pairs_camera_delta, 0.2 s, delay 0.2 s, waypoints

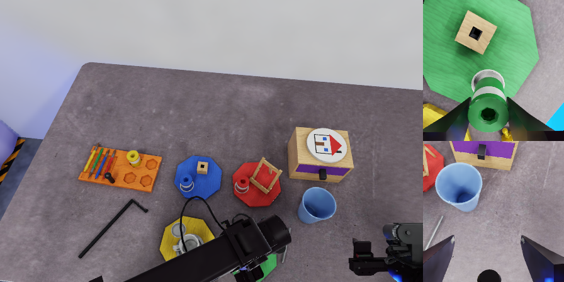R 329 208 551, 0 -8 100, 100 -2 0, 69. L 68 295 665, 4 51 86, 39 79 -48, 35. Camera 782, -1 -51 -86

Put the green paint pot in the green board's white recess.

R: position x=+0 y=+0 z=-1 rotation rx=+0.0 ry=+0.1 rz=+0.0 grip=+1 | L: position x=+0 y=+0 z=+3 rotation rx=+0.9 ry=+1.4 rz=-0.6 grip=-11
